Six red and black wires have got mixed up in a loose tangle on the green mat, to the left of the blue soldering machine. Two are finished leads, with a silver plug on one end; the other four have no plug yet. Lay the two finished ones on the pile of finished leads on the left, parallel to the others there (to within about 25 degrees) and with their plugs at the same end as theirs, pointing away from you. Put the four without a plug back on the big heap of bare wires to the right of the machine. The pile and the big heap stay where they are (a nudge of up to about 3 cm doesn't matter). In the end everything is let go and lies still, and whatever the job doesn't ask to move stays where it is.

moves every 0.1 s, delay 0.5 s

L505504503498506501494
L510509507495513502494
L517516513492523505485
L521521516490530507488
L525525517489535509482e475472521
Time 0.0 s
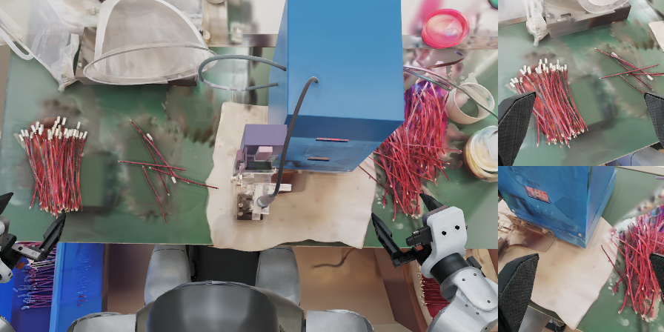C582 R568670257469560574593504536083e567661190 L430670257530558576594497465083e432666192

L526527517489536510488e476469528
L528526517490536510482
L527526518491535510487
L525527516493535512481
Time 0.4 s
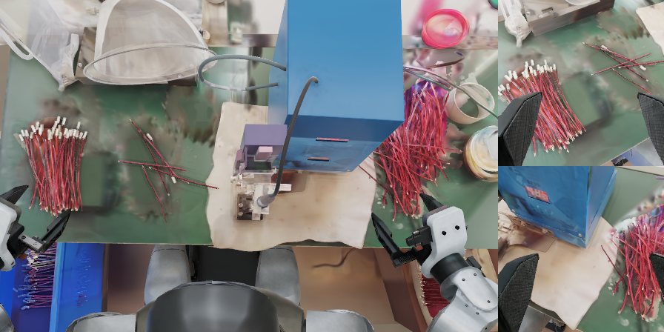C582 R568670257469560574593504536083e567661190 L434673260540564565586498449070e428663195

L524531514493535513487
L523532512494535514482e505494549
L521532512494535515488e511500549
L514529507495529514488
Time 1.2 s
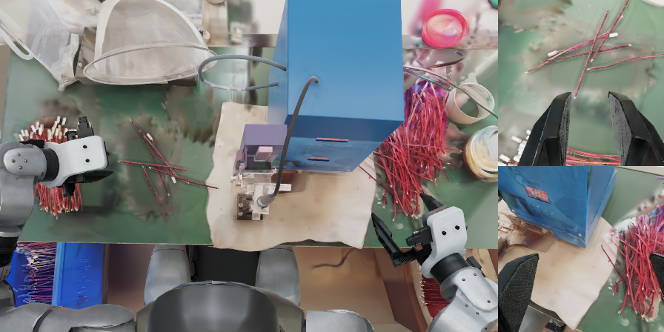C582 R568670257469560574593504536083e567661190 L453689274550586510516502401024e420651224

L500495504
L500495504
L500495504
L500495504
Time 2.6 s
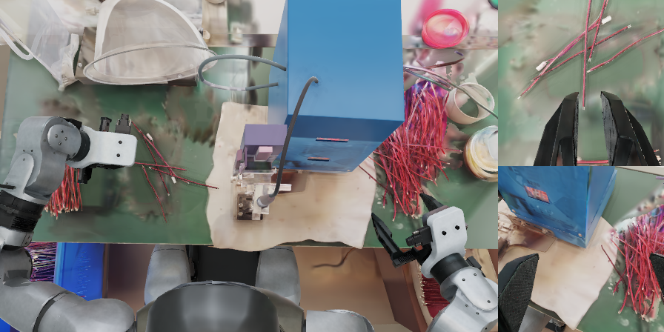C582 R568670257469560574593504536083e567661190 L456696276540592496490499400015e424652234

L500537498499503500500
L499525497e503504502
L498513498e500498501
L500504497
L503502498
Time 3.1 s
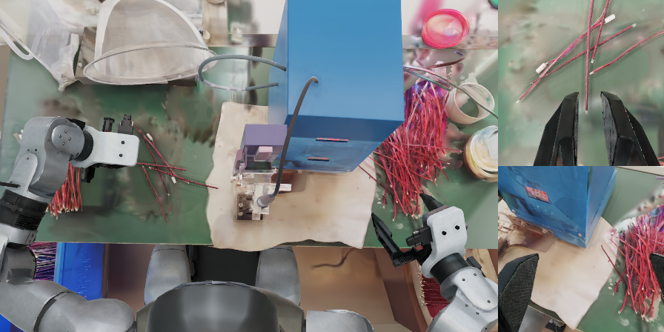C582 R568670257469560574593504536083e567661190 L457700277540591496489500401015e425654234

L502501498
L502501498
hold
hold
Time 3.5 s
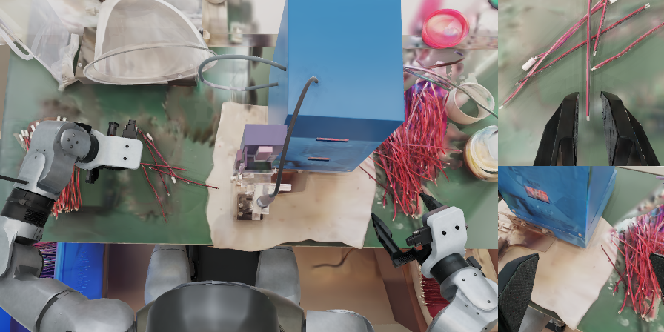C582 R568670257469560574593504536083e567661190 L456707276539592495487500401015e426656235

hold
hold
L501510501500499500500
L501520502500497500500
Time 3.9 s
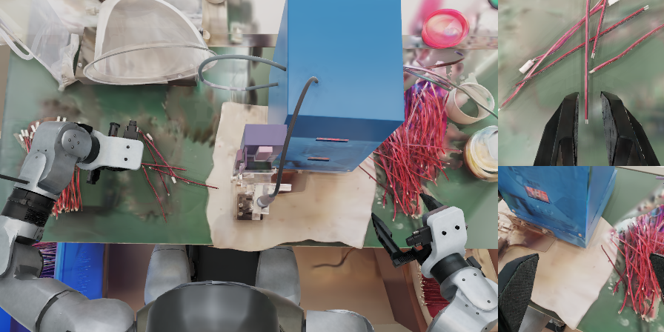C582 R568670257469560574593504536083e567661190 L457708276539592494487499401015e426656235

L499522501500497501500
L497520499
L498512499
L499507499
L499503499
L499503499
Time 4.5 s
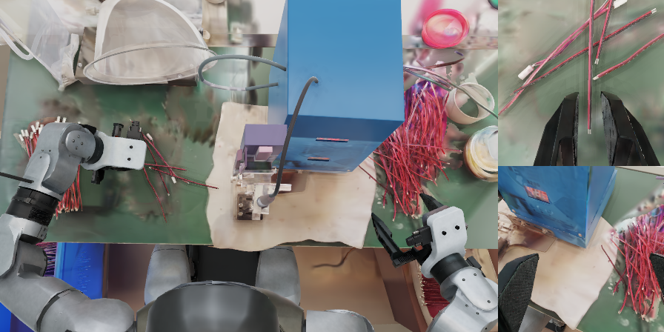C582 R568670257469560574593504536083e567661190 L458711277541591495489500401015e427657236

L499503499
L500503498
L500503498
L500503499
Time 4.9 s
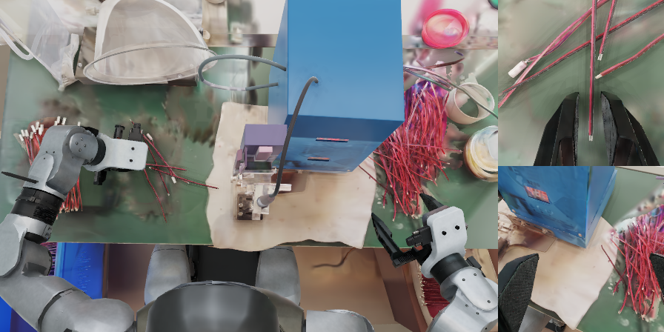C582 R568670257469560574593504536083e567661190 L458714277540591496489500401015e428659236

L500503498
L499503498
L499503499
L500503499
L500503498
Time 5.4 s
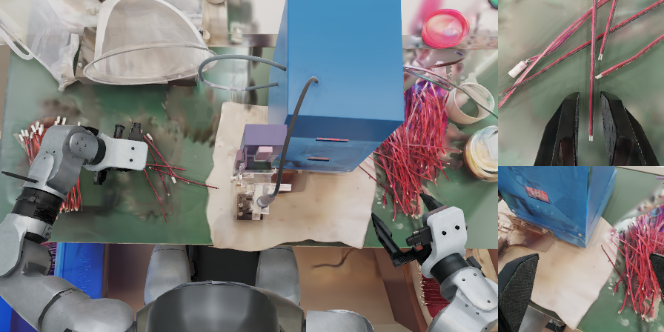C582 R568670257469560574593504536083e567661190 L458714277540591496489500401015e428659236

R496509497501495500490 L499502498499499501486
R491517494501490500490 L500502498499500501486
R485532489502482499475 L499502496
R480541487503476498480 L499502496
R476548485504472497469 L499495497
R475550484504470497479 L499488497
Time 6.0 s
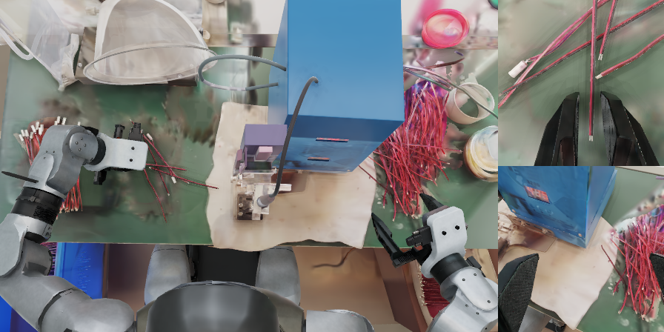C582 R568670257468560573593505537081e567661189 L458714277540591497489501401010e428659236

R478541486503474498479e499499499 L500479499
R482533488503480499489e505496500 L501471504
R488517493502488500494 L503477506503499498499
R493505498503495502500 L504485508503499498499
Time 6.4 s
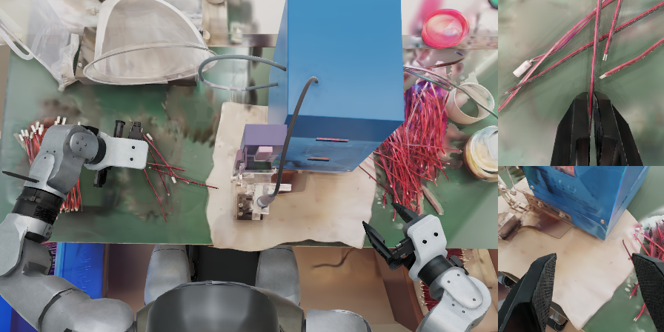C582 R563681253453558567584504554051e561663185 L458714277540592496490500401002e428658236

R497499500 L503491508504499498499
R498497501 L502492508504500498499
R498497502 L502492508504500498499
R498497502 L502494507503500498499
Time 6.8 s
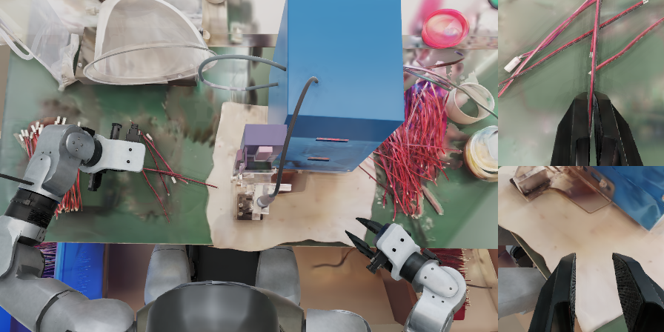C582 R556696248438558553566501575026e560664185 L456710275537592492489496401002e426656235

R498497501 L501495506
R499498501 L501496504e499494502
L501498502e499495502
hold
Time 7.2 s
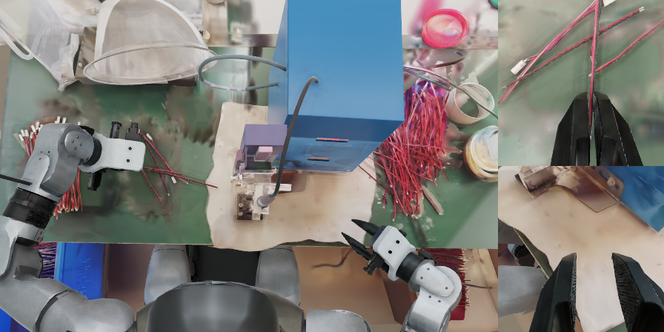C582 R556697248437557552564501577026e560664185 L457708275538592493489497401002e426656235

L501501498
hold
hold
L506500491
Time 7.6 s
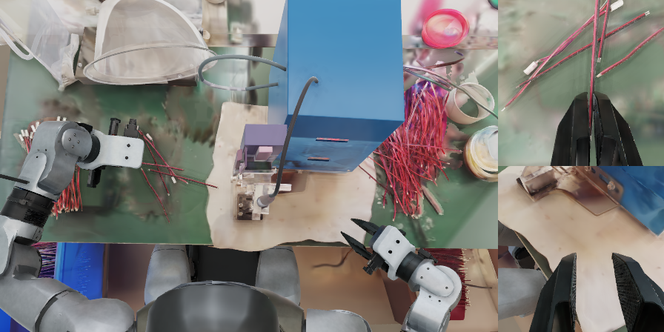C582 R555696248436556552564501577026e560664185 L457706277540592495490499401002e426655235

L514499482500500499499
R490500498499496499500 L526498467500501498499
R480500496499493499500e505490495 L534495459500502496499
R462502491499487498500e504489493 L540493452500502495499
R449502488499482499500 L543492450500502495499
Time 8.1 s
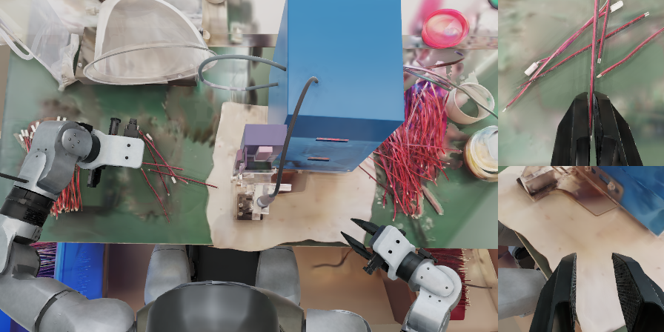C582 R555696248436556552564501577026e560664185 L457706276540592495489499401002e425654235

R440501488500479499500 L545493451500502495499
R439503486498478497500 L546494452500502496499
R440504485498478497500 L551497461499502496499
R441504486498478497500 L554499469499501496499
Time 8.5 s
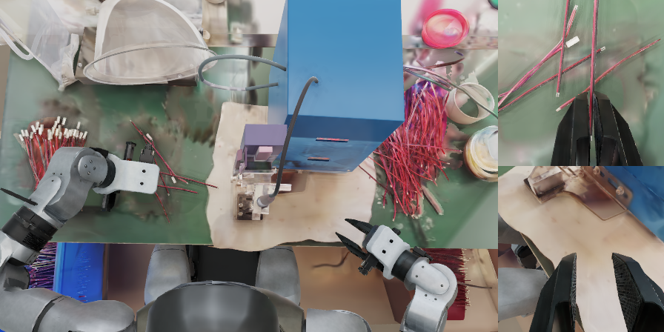C582 R551696247434557548559500581026e561663184 L466706264542590493487498401002e423654230

R452504487498483498500 L543501484499500498499
R462503488498487498500 L530504489498499500499
R478503492498493499500 L513505495
R489502495499496499500 L505504497
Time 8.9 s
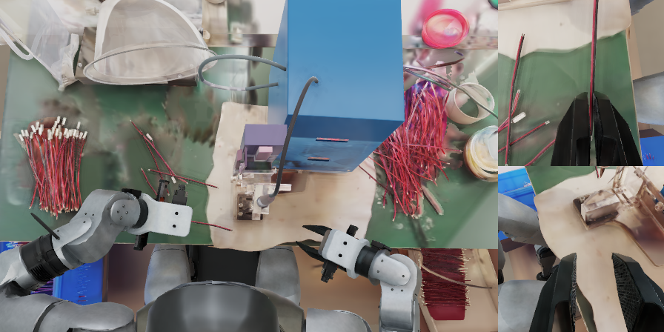C582 R531696244425558531538500593026e562662184 L483703248549587492485500401002e424657227

R497502497 L498503499
R498502498
R498501499
R499501499
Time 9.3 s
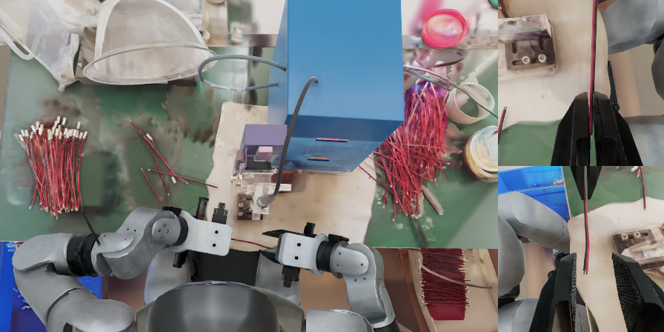C582 R515696241421560515519500598026e563665189 L499702242554584491484500401002e434667234

hold
hold
hold
hold
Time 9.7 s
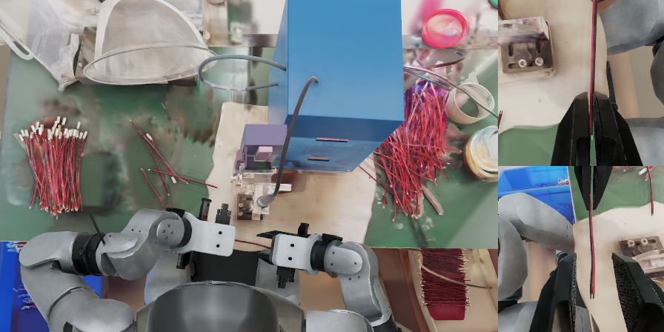C582 R514696240421560513517501599026e563665190 L499703242553584491484499401002e435668235

hold
R490507501
R481514502
R477519503
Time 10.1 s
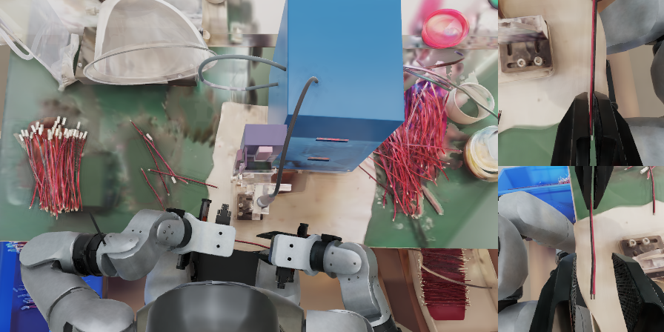C582 R514696240421560513516501599026e563666190 L499703241552585491484499401002e435668235

R479520501
R487514499498500499475
R495508498498500499475
R500504499499500499489
R500503498
R500503498
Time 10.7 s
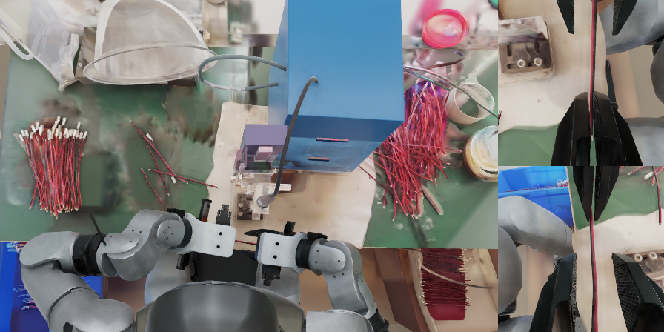C582 R508700241421560513516500599026e561669192 L499703241553585491484499401002e435668235

R500502498
hold
hold
hold
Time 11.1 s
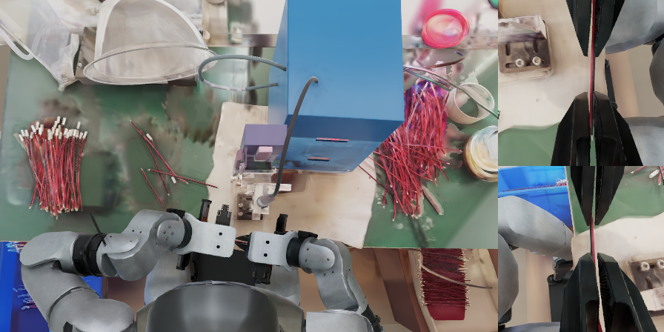C582 R505702241421560513517500599003e560670193 L499703241552585490484499401002e435668235

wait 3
L501500500500500500514
L501500500500500500513
L500500500500500500509
R499498501 L498501499
R499498501 L498501499
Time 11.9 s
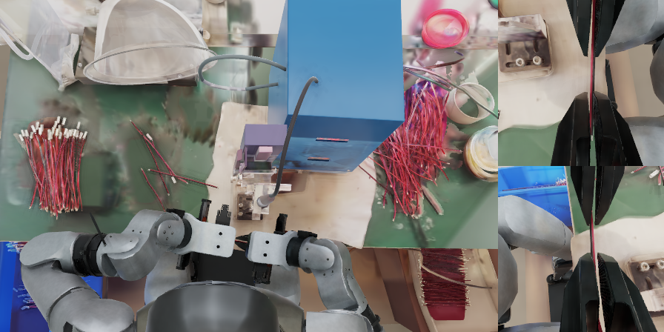C582 R505702241421560514516499599003e560670193 L499703241552585490484499401002e435668235

R499498501 L499501499
R511497502501501502498 L489501500500500502500
R523495503501502503498 L479500500
R543491504500504505498 L463499505500505503500
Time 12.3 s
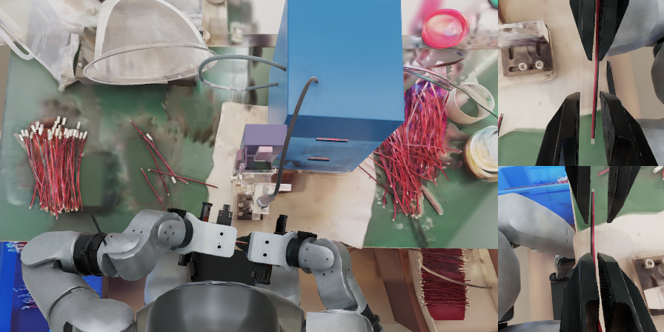C582 R506703241422561512516501599003e560670193 L499703241553584491484500401014e436668235

R556487508501506506498 L455496510501512502500
R565485509502508507498 L457497519501524501500
R569484511504509507498 L464499525500533498500
R572485512504513506498 L469502532500537498500
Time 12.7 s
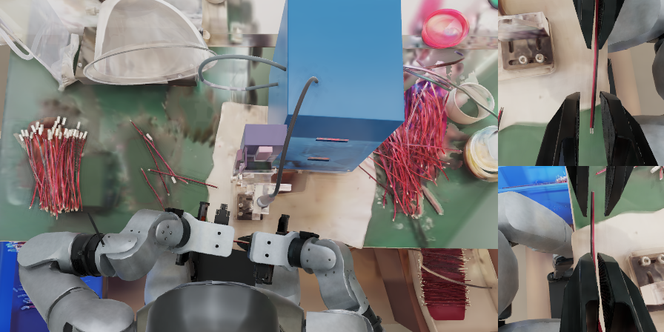C582 R508703241422561513517500599003e560669192 L497703242551585492485500401014e433666234

R573486512504516505498 L468505532500538499500
R574489512503523504498e513485503 L470506529499537500500
R576491513502528502498e513485504 L468506528499535501500
R575493520502532501498 L472505523499528501500
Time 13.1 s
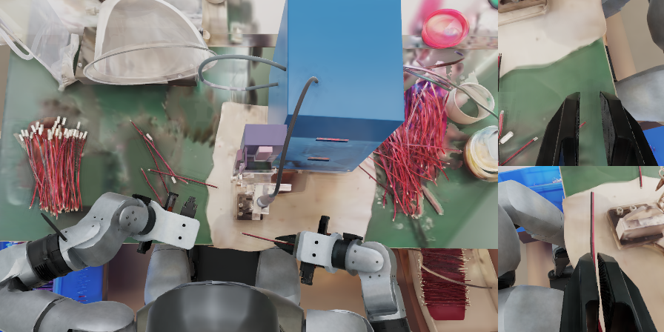C582 R526700242419556517522502598003e564663189 L481703246545588484468499405014e424656229

R574494528503535500498 L476504519500521501500e519488529
R569497538502533500498 L486501510499511500500
R565500545501532500498 L494500503499504499500
R559503551500531500498
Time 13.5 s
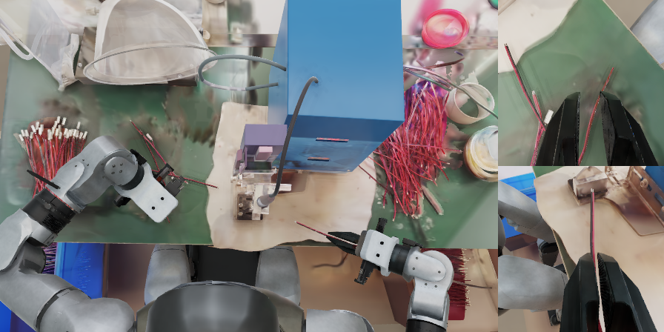C582 R550697244421552533540502592003e568660189 L472705258535587465429500430014e428655238

R554506552500531500498 L501497502
R547509554498532500498 L501496503e499488505
R542510555498534500498 L501496503e500486506
R531509545498529500498 L500498502
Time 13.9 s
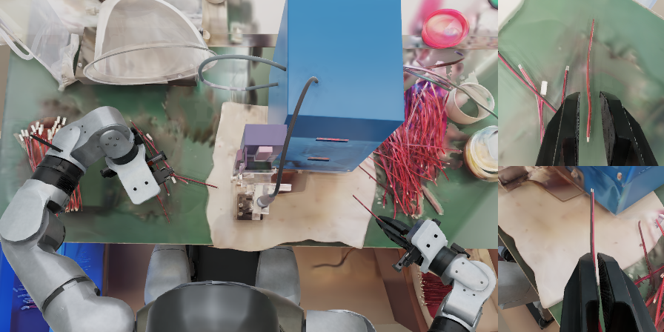C582 R572697254438551559569501572003e571659195 L465706263523587457413498450014e435654247

R523507536498525499498
R514505518498515499498
R508500508500507499498 L500499502
R506496504 L500499502
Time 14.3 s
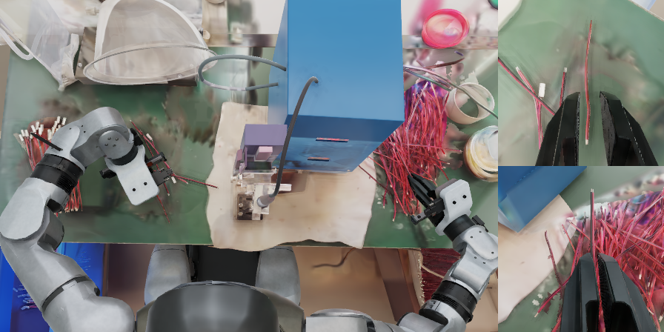C582 R588699274462550578590501544003e573662207 L465706263523587457413499450014e435653248

R505495503 L500499502
R505495503
R505494503
R504494502
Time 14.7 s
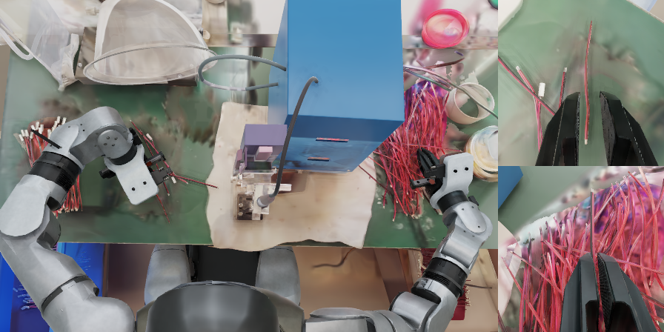C582 R594703284482553583598501520003e572664214 L465706263524587456414499450014e435651248

R503496501
R502497501
hold
hold
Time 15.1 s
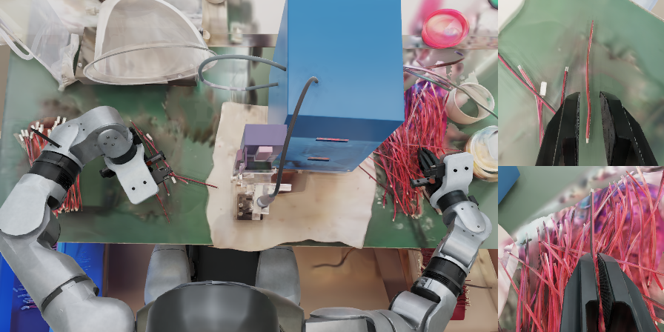C582 R594703285483552584598501519003e572664214 L465706263524587457414499449014e435651249

hold
hold
R500506500 L500507498500497500500
R500512500 L501515497500493500500
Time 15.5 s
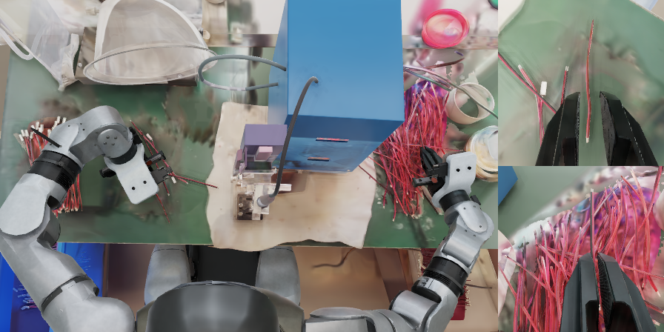C582 R595702285484552584598500518003e572664214 L465706263524587457414499449014e435651249

R500517500 L500520496500494501500
R498520497 L500521497499497501500
R498514497498500501522 L499517498
R498509497498499501522 L498515498e506503504
R497505499499499501515 L497509497e503499503
R498504499 L499505497
R498495492 L500503497499500500487
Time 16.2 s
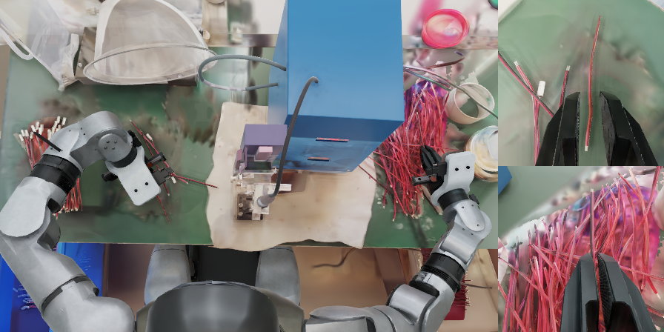C582 R596704286485551585598500518003e571665217 L466710263528587459417500444014e435652248

R499487485 L500502497499500500487
R491476475499492500500 L499502497
R484467470499486500500 L499502497
R479472472499483500500 L499495497
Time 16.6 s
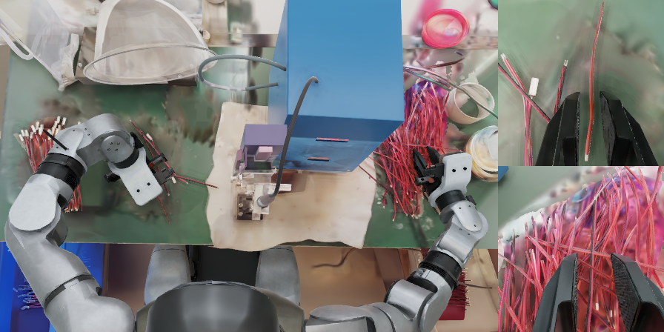C582 R596707285485551585598500518024e571665217 L465714263527587459417500444014e437653249

R478479479500484500500 L499488497
R486487490502490501500 L500479499
R494492496502496501500 L503474501
R499495500 L504482501e495484501
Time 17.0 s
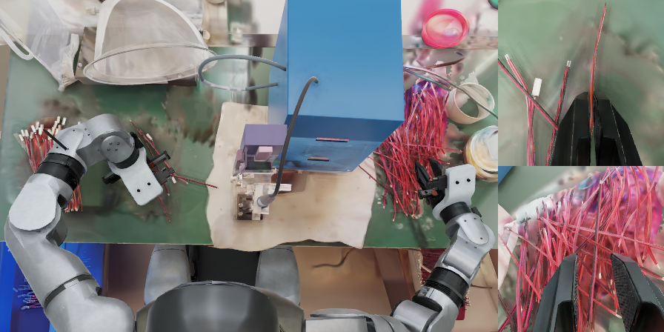C582 R595704277481555581597500522024e572664210 L466714263528587459417501444002e436653249

R500497500 L504491501e498490502
R501498499 L503498501
R502499499
L501498502
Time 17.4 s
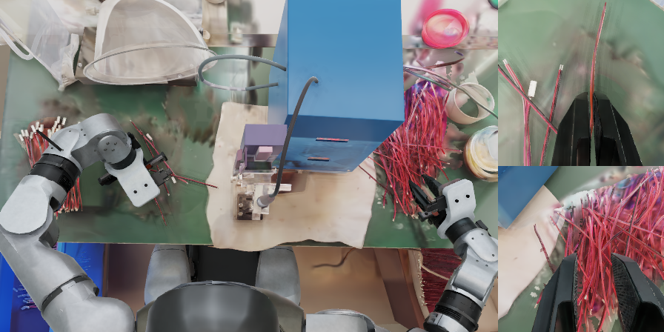C582 R589698270469557576592500538024e574659202 L465710262527587458417498444002e434651249

L502498502
L501498502
L501499502
L501499501
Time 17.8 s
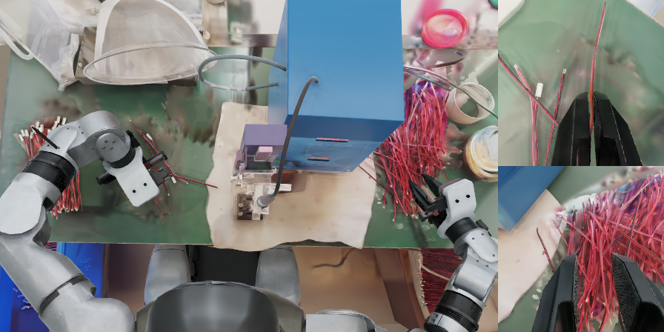C582 R589697270468556576592500539024e574659202 L465707262526587457417498444002e433647249

hold
R489500492500495500500 L505498496501494500499
R477500485499491500500 L510497491500487500499
R457498474500483499500 L518496482499477500499
R444497468501477499500 L526496474498470499499
R436496464502473500500 L530496468497464499499
R434496465501472499500 L532496465497462499499
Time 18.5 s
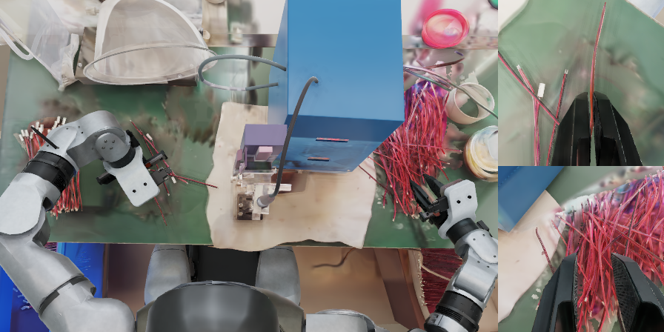C582 R589697270468556576592501538024e573659201 L466706262528587458418499443002e433647248

R431499466500472498500 L536496465497462499499
R427500468500472498500 L539495463497462498499
R425500473500473498500 L546496468497470498499
R424501475499473498500 L550497472496477498499e522541523
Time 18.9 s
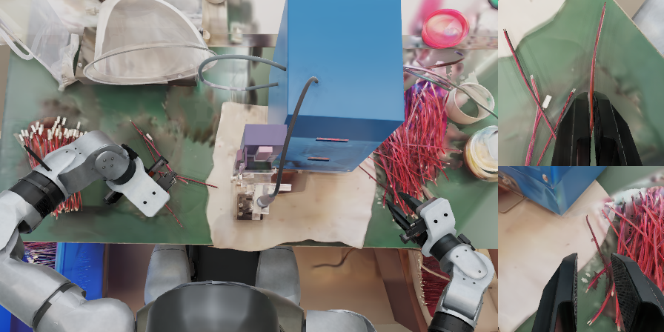C582 R575697260454557568583502555024e571657192 L471704257540587470438501422002e427642242

R424502478498474498500e498506501 L544499480497489498499e528542526
R424503478498474497500e501511509 L530500490498494500499
R437503483499479497500 L512501500
R449503483498483498500 L505502498
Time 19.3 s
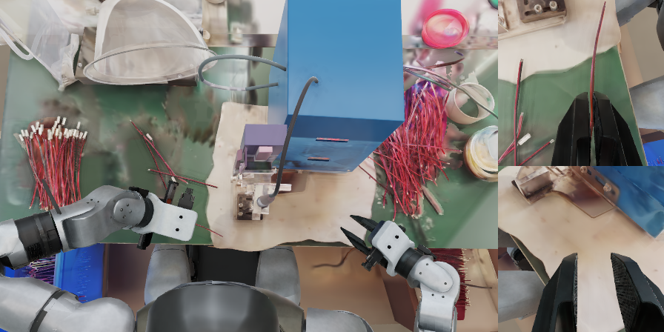C582 R552696249435557550561501579024e568654185 L486701248553584491480502402002e424642238

R471503488498491499500 L498502499
R485502492498496500500 L500501498
R494501495 L500501497
R496500497 L500501497
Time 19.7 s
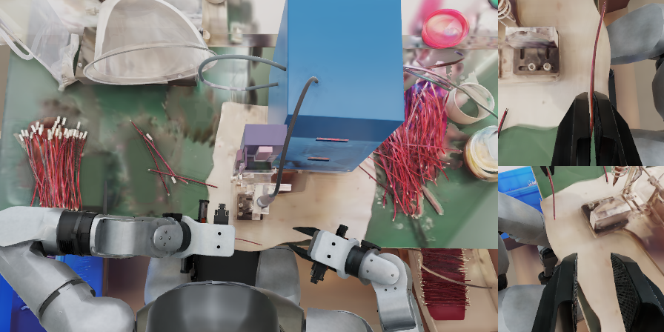C582 R527696243424559529535499594024e567655185 L501700242557582497494500400002e432652245

R496500497 L500501497
R496500497 L500501497
R497499498 L500501498
R498499498
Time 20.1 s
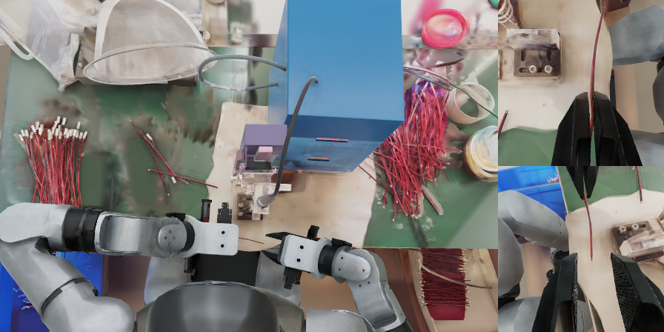C582 R518697240423561520525500597024e568658189 L501700242556583497495500400002e433653246

hold
hold
hold
hold
